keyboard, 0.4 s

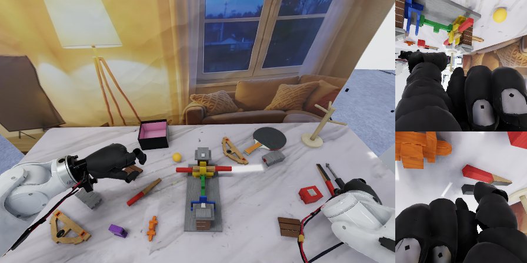R 491 562 272, 3 87 50, -100 -1 7, 23, tips -55 -114 189, -43 -145 199, -50 -116 104, -25 -109 113, -14 -106 107. L -177 421 286, 76 65 -4, 36 -38 85, 19, tips -18 124 206, -7 139 204, -23 116 122, -2 109 119, 11 106 112. Camera 619, -1 69 72, 100 2 0

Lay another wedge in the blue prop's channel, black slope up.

R> d2 f2 w1 z3 L> z3
